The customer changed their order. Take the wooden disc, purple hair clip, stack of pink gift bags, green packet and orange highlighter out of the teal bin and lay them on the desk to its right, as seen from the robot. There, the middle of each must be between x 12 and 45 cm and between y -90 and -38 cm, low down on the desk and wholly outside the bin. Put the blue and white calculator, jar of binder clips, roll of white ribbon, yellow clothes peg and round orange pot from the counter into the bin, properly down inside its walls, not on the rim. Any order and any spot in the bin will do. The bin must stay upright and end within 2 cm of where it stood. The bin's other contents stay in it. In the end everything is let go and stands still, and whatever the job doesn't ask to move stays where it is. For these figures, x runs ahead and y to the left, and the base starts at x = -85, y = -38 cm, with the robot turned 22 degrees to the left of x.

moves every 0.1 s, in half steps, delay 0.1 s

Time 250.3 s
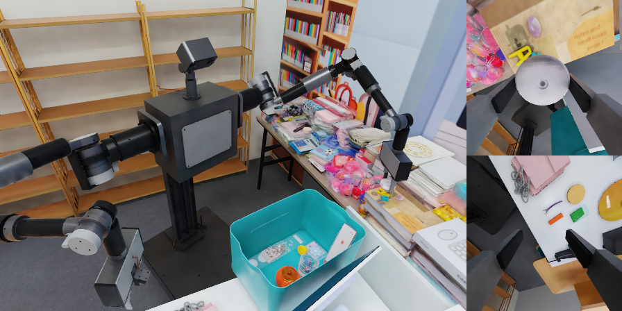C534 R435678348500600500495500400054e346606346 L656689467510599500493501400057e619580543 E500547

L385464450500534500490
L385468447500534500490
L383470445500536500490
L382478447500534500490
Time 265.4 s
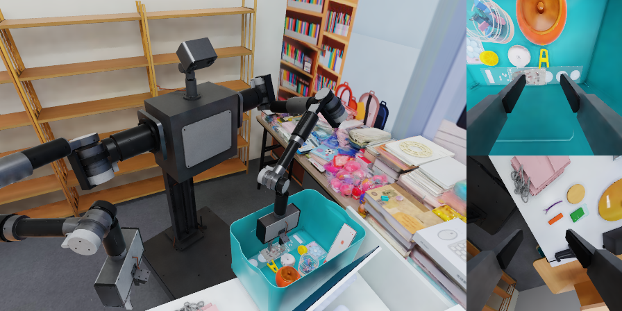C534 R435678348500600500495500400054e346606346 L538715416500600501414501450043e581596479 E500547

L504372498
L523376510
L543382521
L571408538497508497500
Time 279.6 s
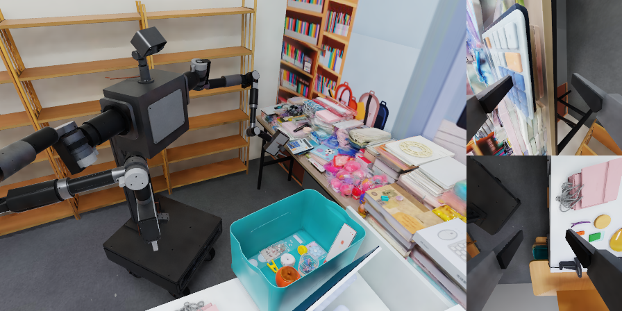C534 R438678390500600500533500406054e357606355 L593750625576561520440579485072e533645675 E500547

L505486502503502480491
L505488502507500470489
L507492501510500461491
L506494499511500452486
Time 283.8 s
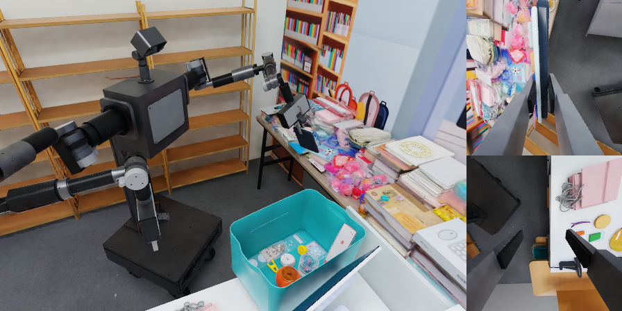C534 R438678390500600500533500406054e357606355 L582667540542591507427538443012e546603623 E500547

L429468390483492524490e483460421
L429466390485490523490
L429468390483490524490
L429470390483492524490
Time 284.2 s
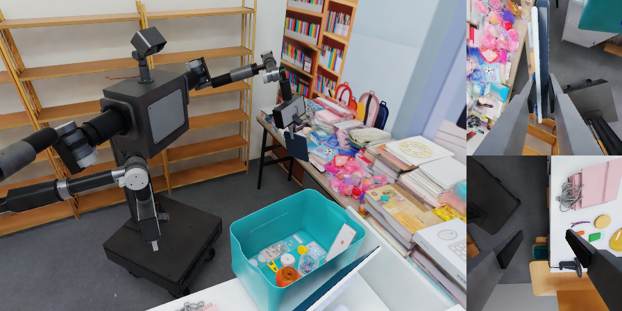C534 R438678390500600500533500406054e357606355 L566661516524597497427516434012e543597606 E500547

L427470391483492524490
L430470392483490524490e470484428
L434474401486492521490e469484435
L441476414487494518490
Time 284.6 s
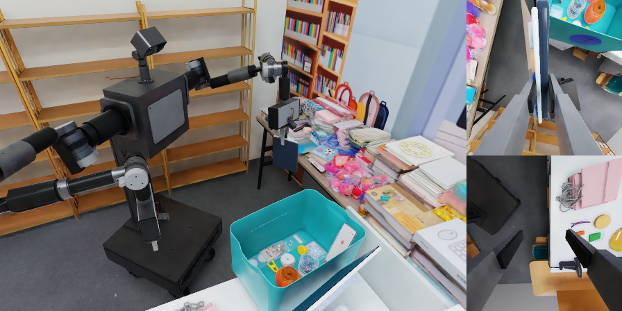C534 R438678390500600500533500406054e357606355 L551654493506599486431494428012e538596591 E500547

L461482441491496513490
L475490463496496509490
L488496481
L498500496
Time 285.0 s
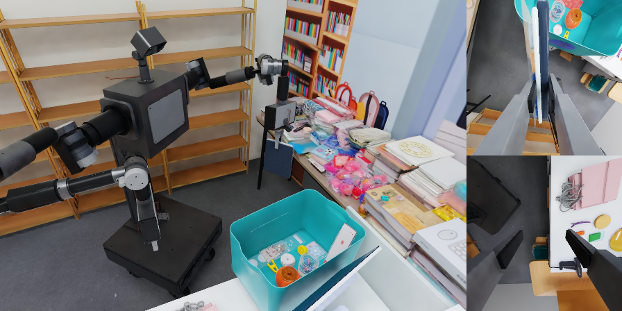C534 R438678390500600500533500406054e357606355 L544651481498598480435483426012e535595582 E500547

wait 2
B504498494
B507496489
B510494484
B512492481
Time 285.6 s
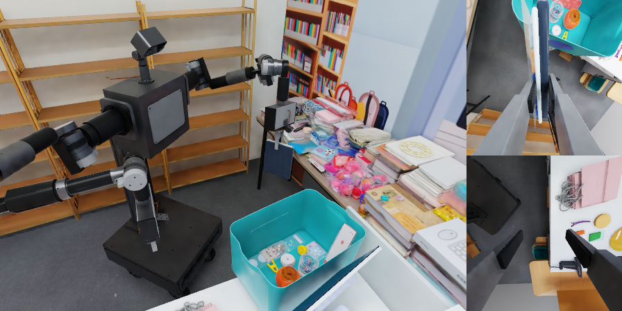C534 R438678389500600500532500405054e356606355 L544651479498598480434483426012e535595580 E500547

B513492480
B513491479
B514491479
B514491479
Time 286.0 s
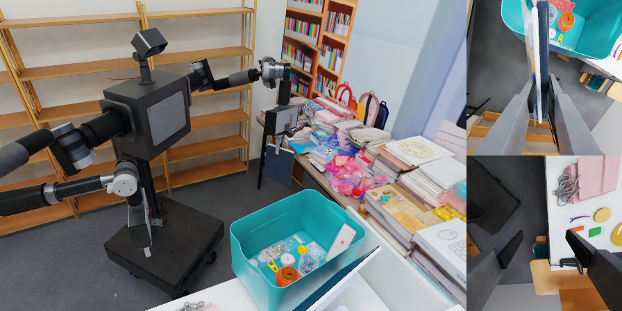C534 R434678385500600500529500404054e351606353 L543651470497598480432483429012e538595572 E500547

B514491479
B513492479
B513492479
B513492479
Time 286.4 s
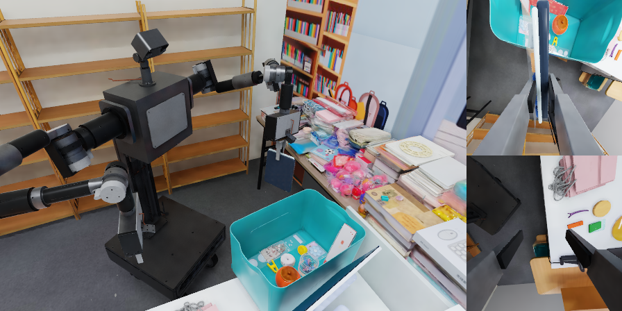C534 R430678379500600500525500403054e346606352 L542651461496598480429483432012e542595562 E500547

B513491479
B514491479
B514491479
B514491479
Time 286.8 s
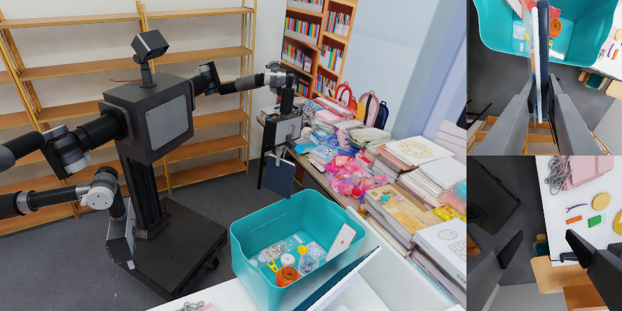C534 R425678375500600500521500402054e340606350 L541651452495598480426483435012e544595553 E500547

B513491479
B513491479
B513492479
B513492479
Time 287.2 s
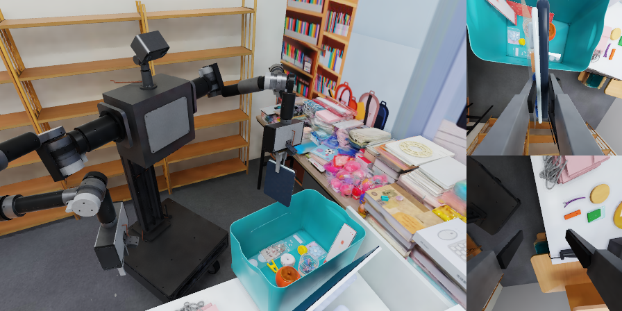C534 R421678370500600500517500401054e335606349 L540651442495598480424483437012e547595544 E500547

B514492479
B514491479
B514491479
B514491479
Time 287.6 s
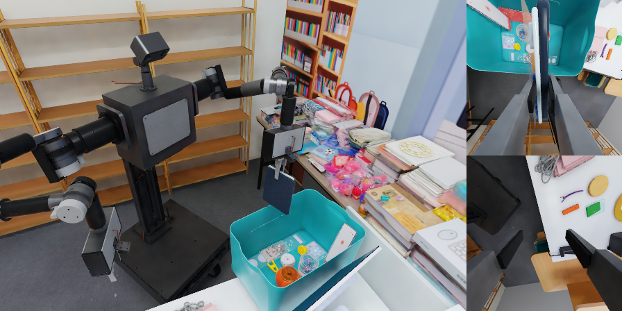C534 R416678366500600500513500401054e330606348 L538651433494598480421483441012e549595534 E500547

B513491479
B513492479
B513492479
B513492479
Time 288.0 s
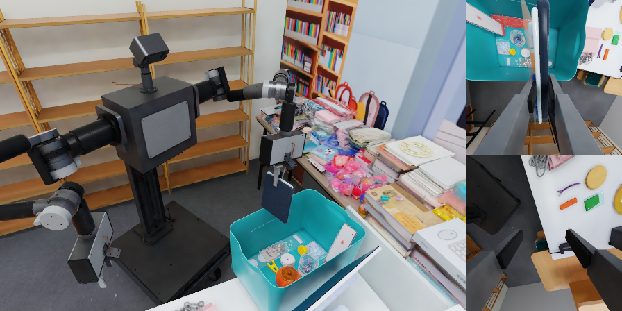C534 R411678361500600500509500400054e324606347 L535651424493598481419483444012e551595524 E500547

B514491479
B514491479
B514491479
B514491479
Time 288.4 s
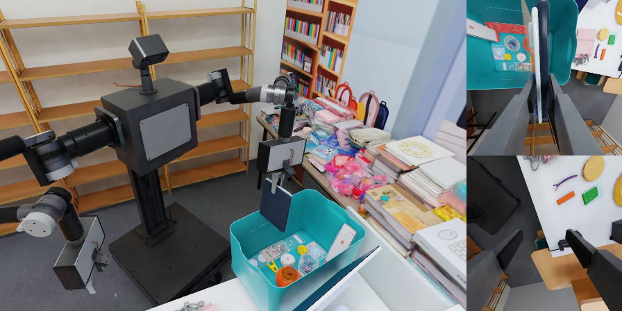C534 R406678357500600500505500400054e319606347 L533651415492598481417483447012e552595515 E500547

B513492479
B513492479
B513492479
B510494484
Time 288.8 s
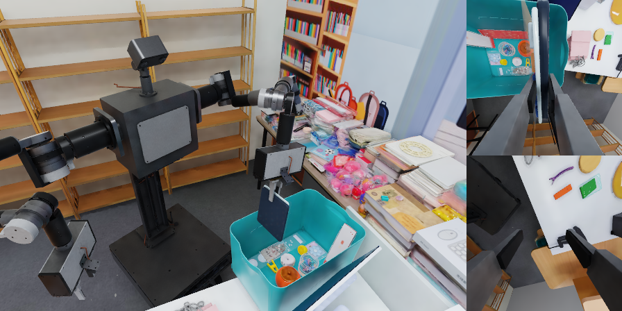C534 R401678354500600500502500400054e313606346 L530651406492598481415483450012e553595506 E500547

B507496490
hold
hold
hold
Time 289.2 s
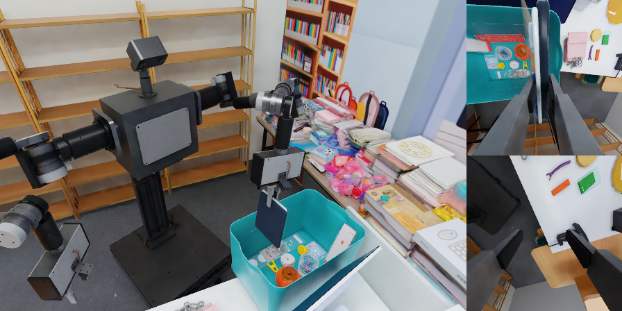C534 R398678352500600500499500400054e310606346 L528651401491598482414483452012e553595500 E500547

hold
hold
L501518499
L501538496
L501572496504500501490
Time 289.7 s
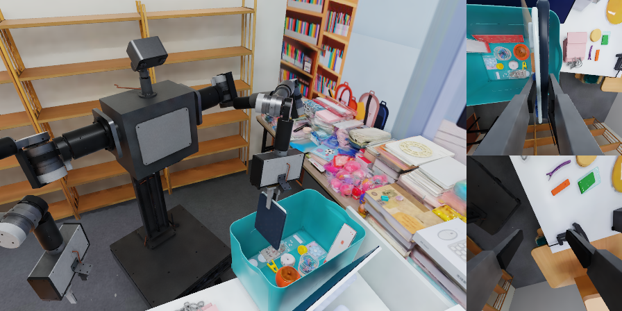C534 R398678352500600500499500400054e310606346 L528653401491598481414483452012e554597499 E500547

L503600494507500504490
L503622494507500504490
L501634493507500504490
L504638493509502505490
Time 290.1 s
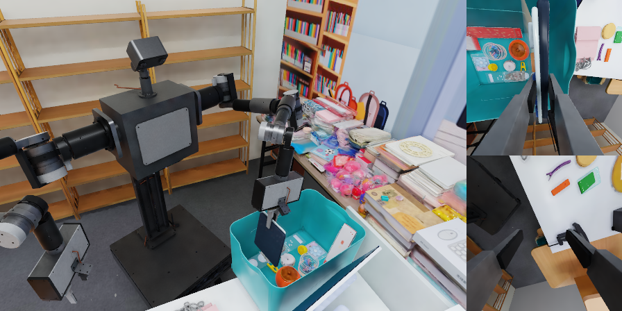C534 R398678352500600500499500400054e310606346 L528675399489598485415483451012e555607497 E500547

L501638493509502505490e487560476
L500624494507500504490e484550479
L503608497507500501490
L500580497
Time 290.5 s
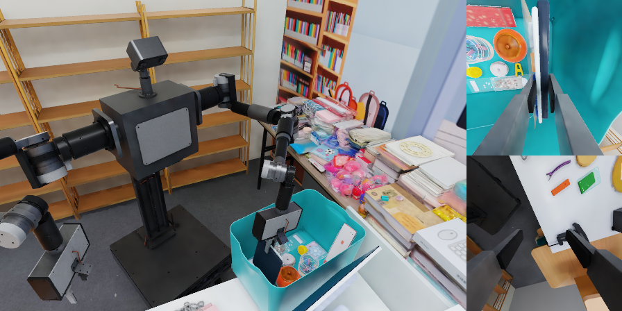C534 R398678352500600500499500400054e310606346 L529702397486598490415482451012e552620492 E500547

L499556499
L500546500
L500544503
L499532501
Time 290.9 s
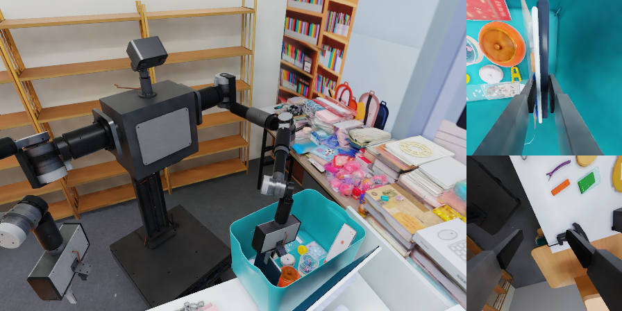C534 R398678352500600500499500400054e310606346 L529714397485599491415483451012e551627491 E500547

L499522501
L500514500
L500512500
L500508500
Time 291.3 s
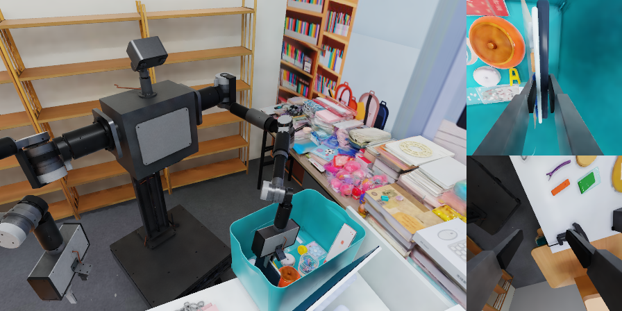C534 R398678352500600500499500400054e310606346 L529719397485599491415483451012e550630490 E500547

hold
hold
hold
hold
L497504500500500503514
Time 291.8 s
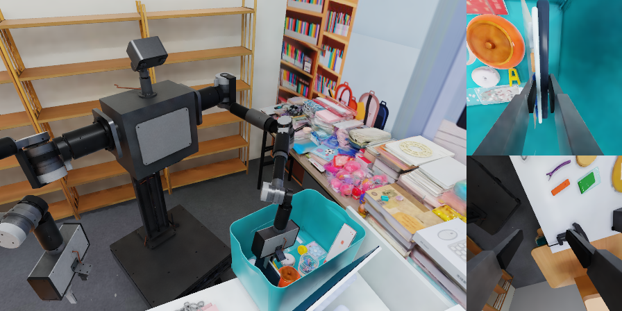C534 R398678352500600500499500400054e310606346 L529720397485599491415483451012e550630490 E500547

L496508499499498504506
L486506492496498510505
L478502488492500517500
L474500487488500519507
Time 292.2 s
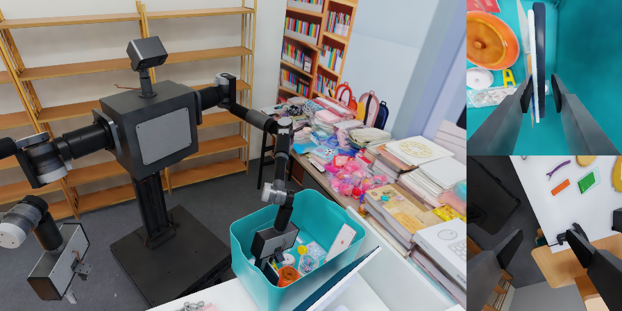C534 R398678352500600500499500400054e310606346 L527720395480597489416477451021e551632491 E500547

L474498487488500522506
L476498488487500526508
L477500487485500527506
L489504495491500516515
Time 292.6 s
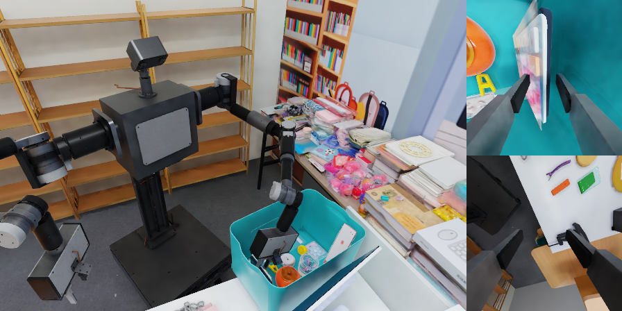C534 R398678352500600500499500400054e310606346 L521720392463590479422457455033e555638495 E500547

L497506500497498506514
hold
hold
hold
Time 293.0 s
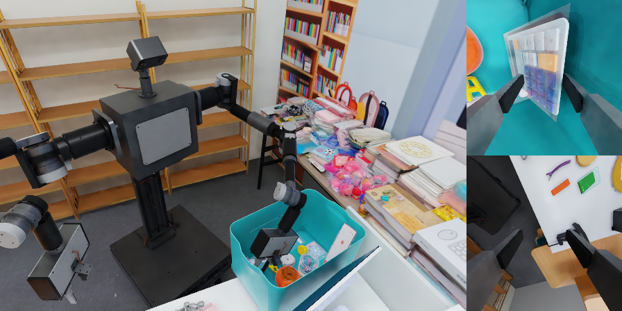C534 R398678352500600500499500400054e310606346 L520720391458588476424452456048e557641497 E500547

hold
L500492500
L500484500
L501480501
L501478501
L506474503500500497500
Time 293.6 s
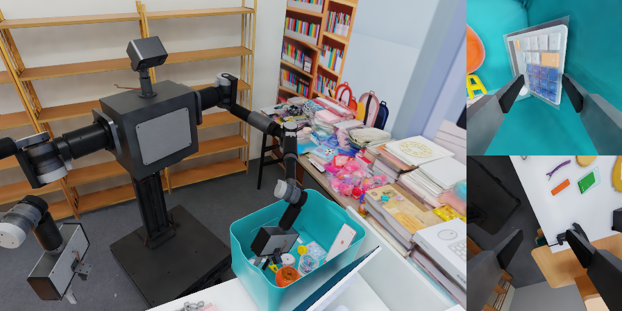C534 R398678352500600500499500400054e310606346 L520717392458588476424452456048e557639498 E500547

L510470507500500492500
L520448519502498483508
L529428527504498476508
L536410534502498469511
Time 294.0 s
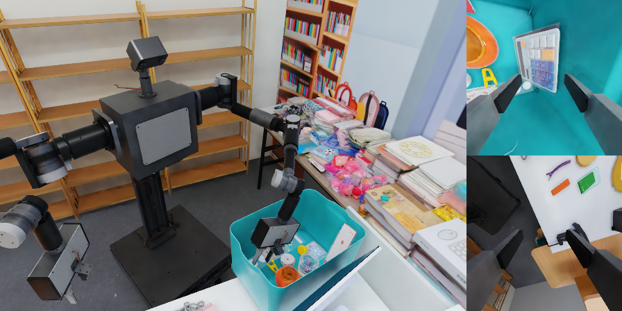C534 R398678352500600500499500400054e310606346 L523708395466591477421459454055e560630500 E500547

L542398540502496466509
L541392541503498465510
L544392538502496463509e492382520
L538402533500496467508e486394520
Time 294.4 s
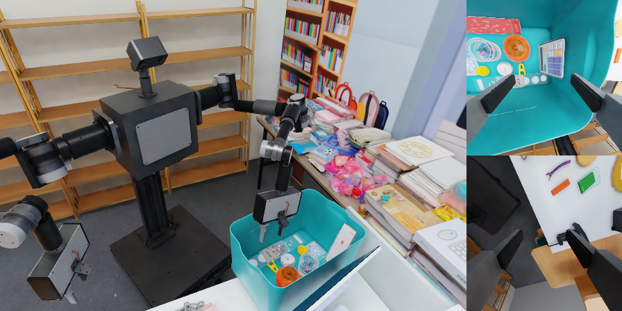C534 R398678352500600500499500400054e310606346 L531687403491597479414482451072e563610504 E500547

L535414530502498472506
L523442519502498480500
L513464512501500487500
L506482505
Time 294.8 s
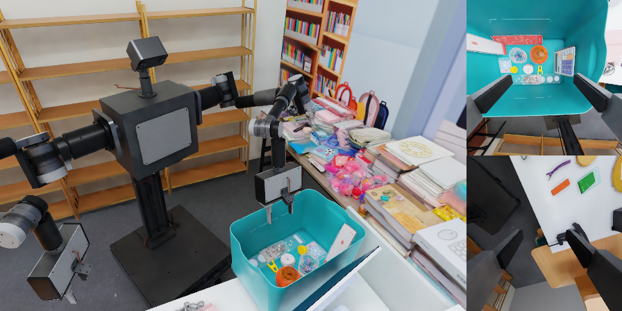C534 R398678352500600500499500400054e310606346 L538671409510598481414499450079e560595507 E500547

L503494500
hold
hold
hold
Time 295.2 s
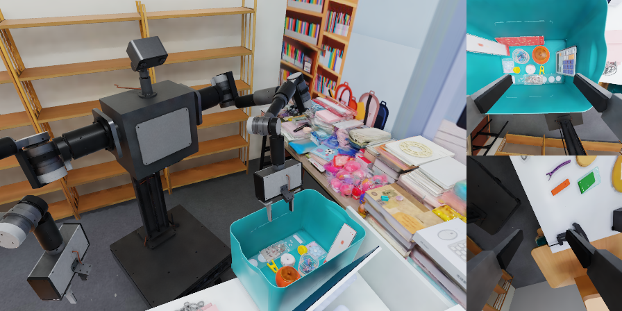C534 R398678352500600500499500400054e310606346 L538670410511597481413500450079e560593507 E500547

hold
hold
hold
hold
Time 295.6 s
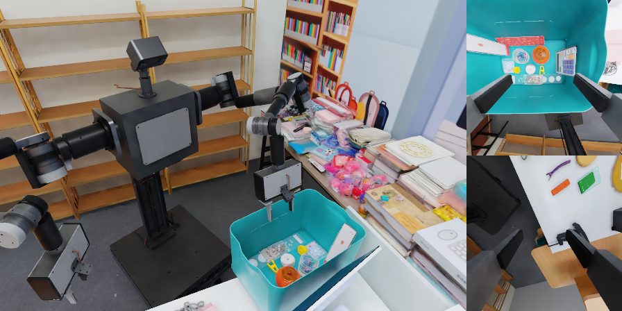C534 R398678352500600500499500400054e310606346 L538670410511597481413500450079e560593507 E500547

hold
hold
hold
hold
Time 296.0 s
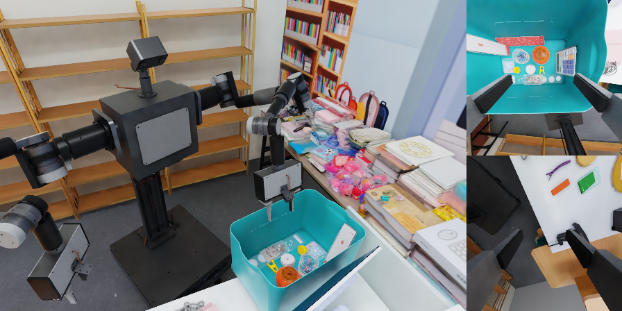C534 R398678352500600500499500400054e310606346 L538670410511597481413500450079e560593507 E500547

hold
hold
hold
hold
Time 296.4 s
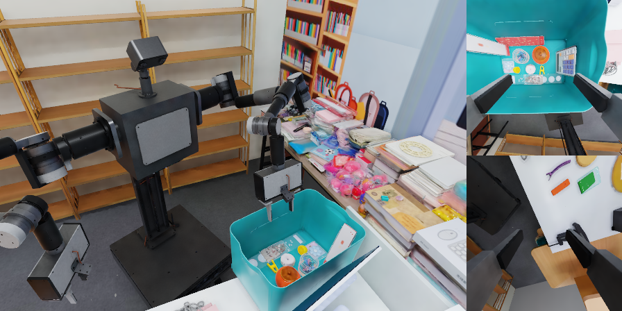C534 R398678352500600500499500400054e310606346 L538670410511597481413500450079e560593507 E500547

done
